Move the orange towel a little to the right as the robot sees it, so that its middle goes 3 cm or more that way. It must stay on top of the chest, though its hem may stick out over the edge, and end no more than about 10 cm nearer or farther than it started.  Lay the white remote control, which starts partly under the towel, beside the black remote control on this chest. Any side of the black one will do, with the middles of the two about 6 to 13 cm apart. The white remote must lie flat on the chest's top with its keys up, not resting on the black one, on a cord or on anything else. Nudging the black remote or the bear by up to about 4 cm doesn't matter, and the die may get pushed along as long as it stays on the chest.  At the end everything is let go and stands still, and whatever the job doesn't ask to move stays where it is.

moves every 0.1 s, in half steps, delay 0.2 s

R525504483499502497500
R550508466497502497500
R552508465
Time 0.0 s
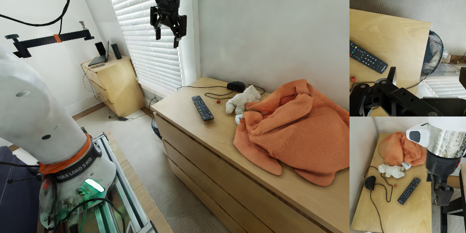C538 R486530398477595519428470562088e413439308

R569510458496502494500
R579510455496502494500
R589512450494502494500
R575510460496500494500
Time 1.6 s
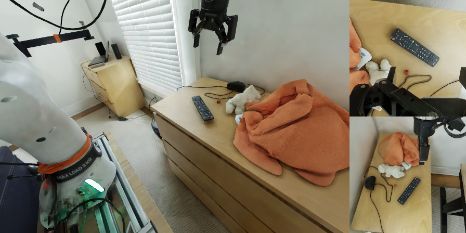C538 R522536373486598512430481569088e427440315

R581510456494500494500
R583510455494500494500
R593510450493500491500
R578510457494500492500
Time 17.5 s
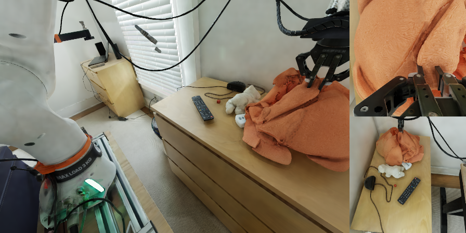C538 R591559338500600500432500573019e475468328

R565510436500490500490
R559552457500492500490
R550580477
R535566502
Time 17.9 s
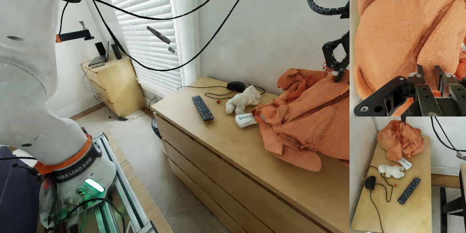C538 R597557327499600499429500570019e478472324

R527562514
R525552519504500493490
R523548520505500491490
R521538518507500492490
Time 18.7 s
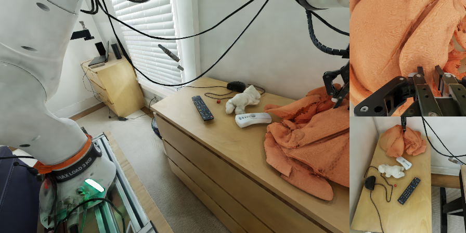C538 R600573325497600497427500569019e484481324

R510526514506500494490
R510526514506500494490
R510528514506500494490
R510528514506502494490
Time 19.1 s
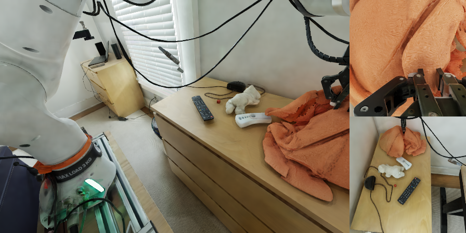C538 R600576325497600497427500569019e485482324

R509522511506502494540
R509516511506502494540
R509510511507502492540
R510508514507502492540
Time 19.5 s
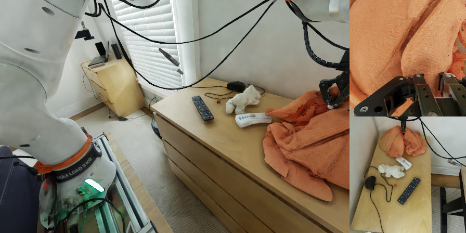C538 R600578325496600497428500569028e485483324

R508508513507500492539
R508508513506500494531
R502506511504500495523
R500502506503500497514
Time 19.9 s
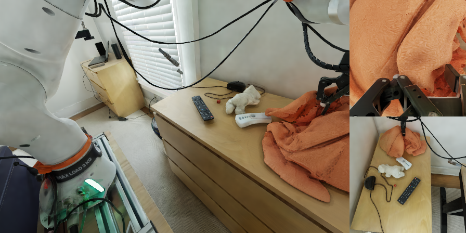C538 R601579326499600498428500569061e485483324

R498498506501500498505
R497494503
R495492502
R495492502
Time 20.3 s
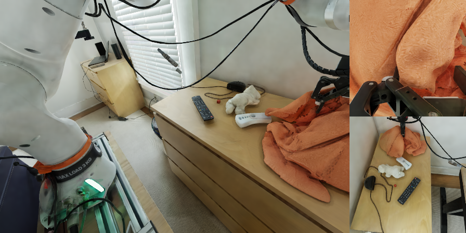C538 R602580326500600500428500569075e485483325

R496496501
hold
hold
hold
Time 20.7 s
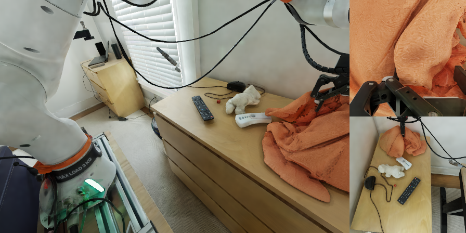C538 R601579327500600500428500569075e485482325

hold
hold
R503500497
R503500497
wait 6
R503470499500500500512
R503438499500500500512
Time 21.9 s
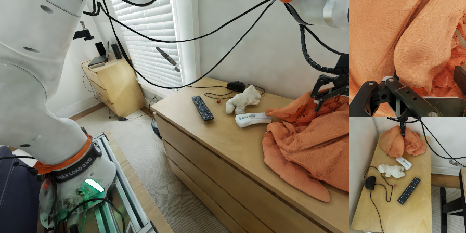C538 R601579327500600500428500569075e484482325

R492398504500500500496
R478370509501500503489
R450390527500512506488
R430424544500524506500
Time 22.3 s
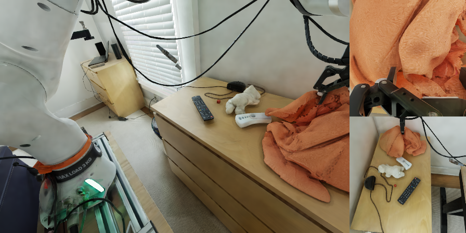C538 R602569327503600500428502569079e482478325

R419462550497530508500
R407492555497532508500
R403506555497534508500
R403510555499534504500
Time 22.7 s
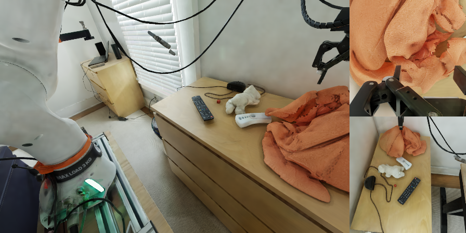C538 R595559335501600501435500576075e476470327

R424506535497526501500
R424504535497526501500
R423502539498528499500
R418504548498532499500
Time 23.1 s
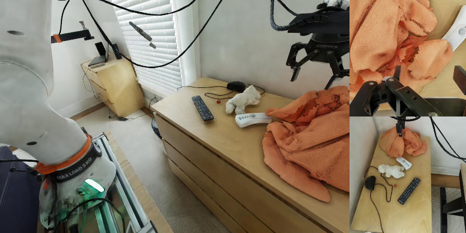C538 R585561343500600500446500584075e469464331

R432502538498526499500
R432514538498528499500
R433528536498532499500
R432538538498536499500
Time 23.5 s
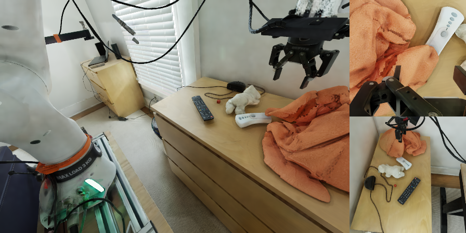C538 R576562351500600500457500590075e464459332

R437556535498536499500
R448564529498536499500
R457566521498532499500
R469556515498528499500
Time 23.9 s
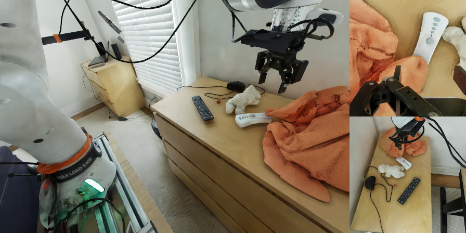C538 R568571357500600500472500596075e460457334

R479548512500524500500
R489542509500520500500
R495540509500518500500
R499536510500516500500
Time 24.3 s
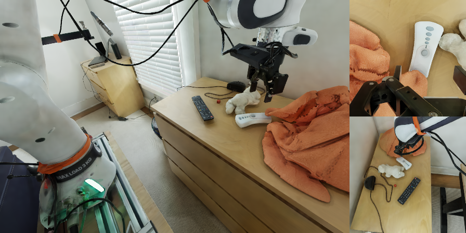C538 R563578358499600499483501599075e460458336

R500532513501514498500
R500528513503512499500
R500526513502512501500
R499526510502512501500
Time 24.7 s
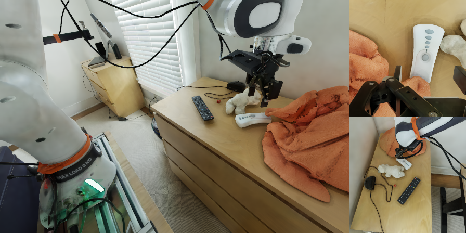C538 R562582359500600499488501599075e461459337

R501526511500512500500
R501520511500510500500
R502516511500508500500
R503510510502506501500
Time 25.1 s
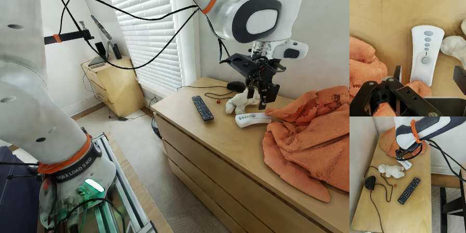C538 R562585359500600499491501600075e461460338

R504508508503506499500
R504506508
R504506508
R502506507
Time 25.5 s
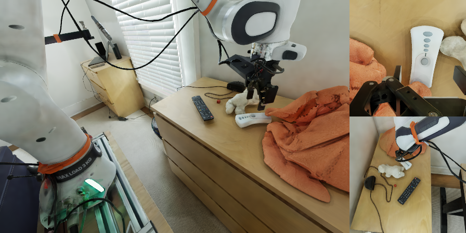C538 R562586359500600499492501600075e461460338

R502506505
R502504505
R502502505
R502500505
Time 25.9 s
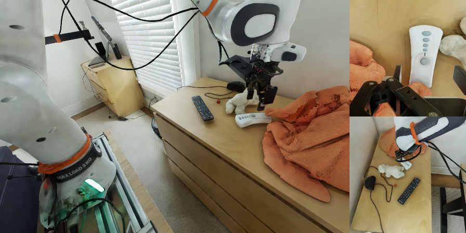C538 R562586360500600500494500600075e462460339

R503498503
R503498503
hold
hold
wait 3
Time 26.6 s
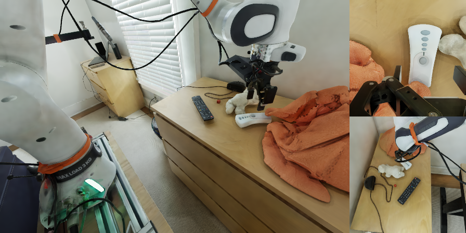C538 R562586360500600500494500600075e462461339

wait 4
R506520500499502502500
R515542501499506502500
R519562500499506502500
R521576501
R519576500
R516570501
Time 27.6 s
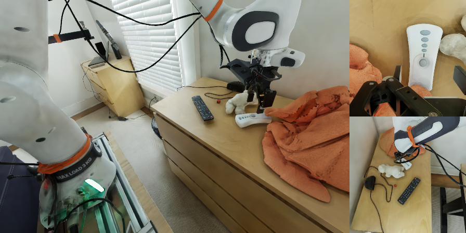C538 R563593361499600500497500600075e465464341

R513558500
R510546501
R510532501
R508524501
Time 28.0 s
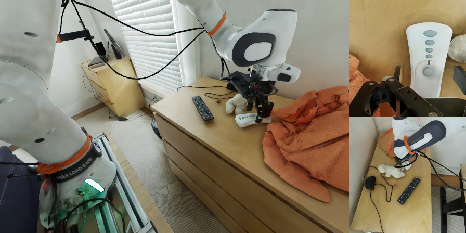C538 R564603361498600499498501600075e469470343

R508512501
R509506499
R507500498
R507498498
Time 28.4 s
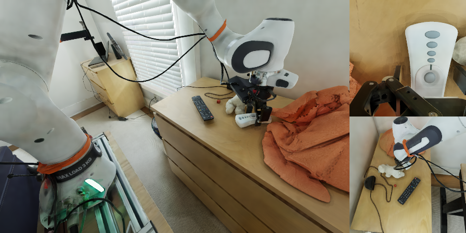C538 R565606361498600499498501600075e471472343

R504498499501498496460
R504500499501498496460
R503500499501498498460
R499502497500498500460
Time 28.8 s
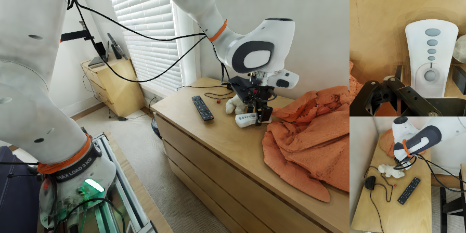C538 R565606361499600499498501600063e471472343

R497502497500498500460
R497502497500498500460
R497502497500498500460
hold
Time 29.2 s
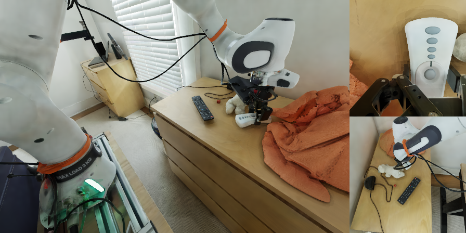C538 R566606361500600499498501600055e471472343

hold
hold
hold
R477490488
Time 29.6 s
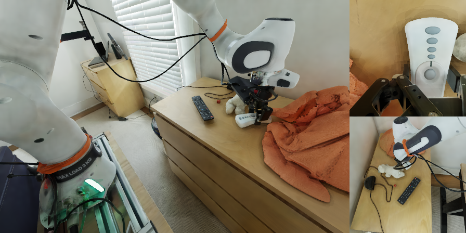C538 R566606361500600499497501600055e471472343

R457478477
R439444475
R423410478
R424378488
R425356495
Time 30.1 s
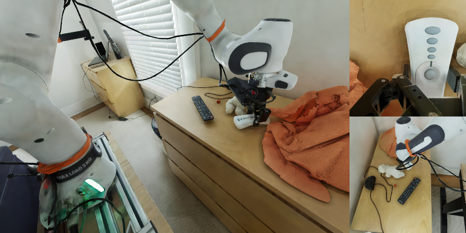C538 R561604358499600500497500600055e467467342

R437384497
R449420495
R461456491496504505490
R473478486494506504490
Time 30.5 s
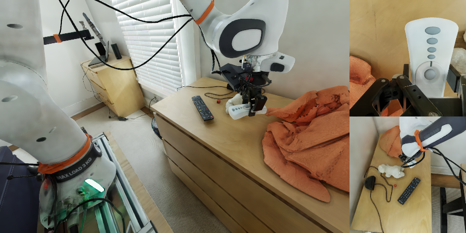C538 R555589359502600502495498600055e459458338

R479484487494506504490
R484482490494504504490
R489480496495504502490
R492482499
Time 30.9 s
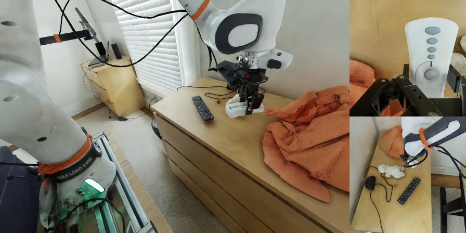C538 R553588358501600501496499600055e457456336

R496486501
R496494499
hold
R501504498
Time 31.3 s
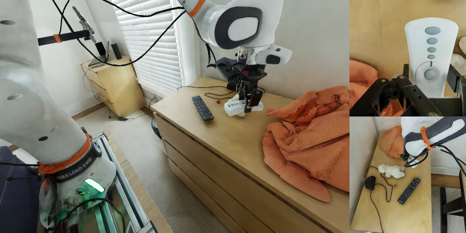C538 R552586358500600499497501600054e455455336

R503504499
R504504501
R504502501
R504502501
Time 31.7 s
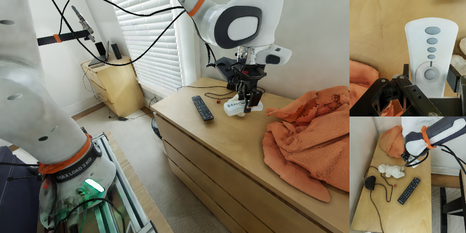C538 R551586357500600499498501600054e455454336

R504502501
R504502501
R504502501
R504502501
R504502501
R504502501
R504502501
R504502501
R504502501
R480502514500512500490
R455504527500524500490
R429504539500534500490
R410500545500540500490
R421492534501534498490
R417486531503536497490
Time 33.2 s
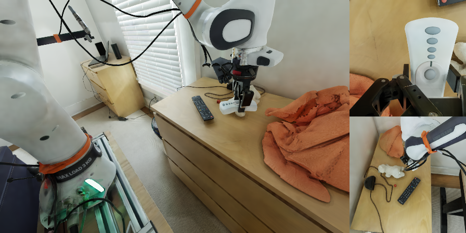C538 R545588363498600498511502599054e453454337

R414484528503540497490
R423486520503536497490
R418488524503536497490
R414488528503540497490
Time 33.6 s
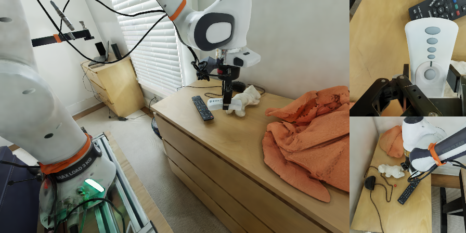C538 R534588369498600498528503596054e447451337

R424488523503534497490
R419488527504536495490
R416488528504540495490
R424488523503536497490
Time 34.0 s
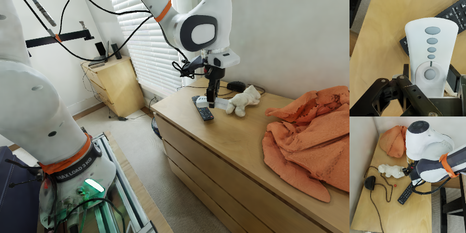C538 R524588374498600498544503590054e442448336

R419488527503536497490
R418488529503540497490
R428488524505536498490
R423490526505538498490
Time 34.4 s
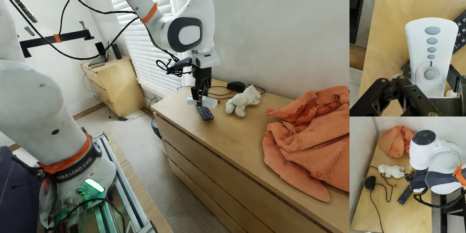C538 R513587379499600497560503580054e438446334

R418490529505540498490
R428490526505534498490
R435498522505538498490
R447506518505544498490
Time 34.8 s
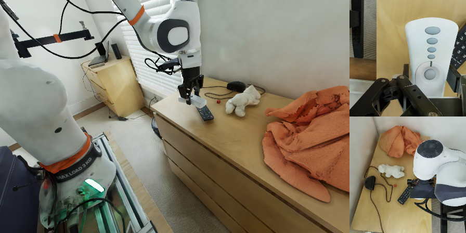C538 R503588384499600497573503568054e434444333

R463514510505550498490
R473520505505552498490
R482526504504552499490
R489532502504554499490
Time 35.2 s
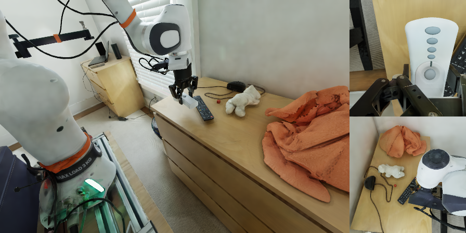C538 R497589386499600498586502551054e433444333

R492538504504556499490
R494542504503556499490
R494550506503542499490
R496558507503528499490
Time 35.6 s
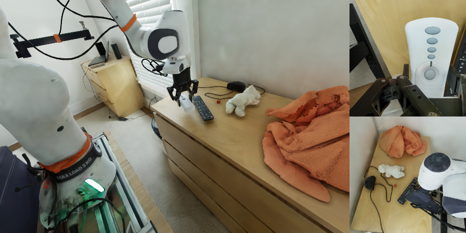C538 R496593386499600499596501527054e433445336

R496560507503516499490
R499560504503510499490
R502550505503506499490
R507538504
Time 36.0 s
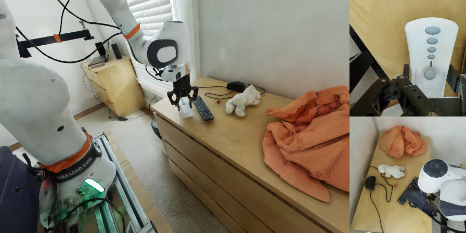C538 R495601386499600498599501517054e435448342

R509524503
R511512504
R509506503
R509502505
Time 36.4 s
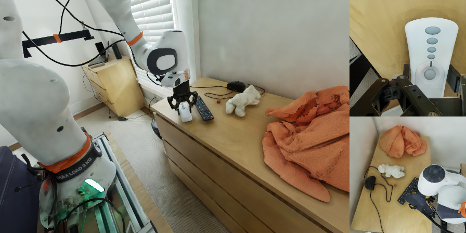C538 R494605386499600498599501516054e437450346

R507502504504502499521
R505502504504502499521
R506502502504500499521
R504502501502500501515
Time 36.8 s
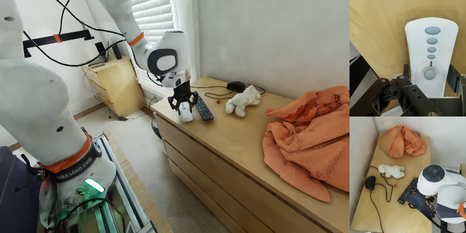C538 R495605387499600499599501515061e437451346

R501502498500500500506
hold
hold
hold
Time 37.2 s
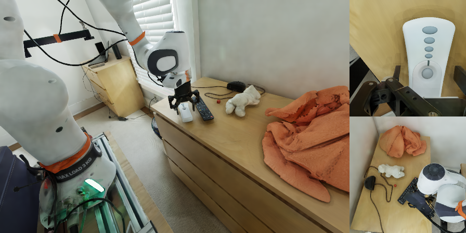C538 R496606387499600500599501515076e437450345

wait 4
R499476502
R499452502
R498416499500500500512
R495382496499502502512
R488358492501504504510
R483346488500504506500
R480354485500504506500
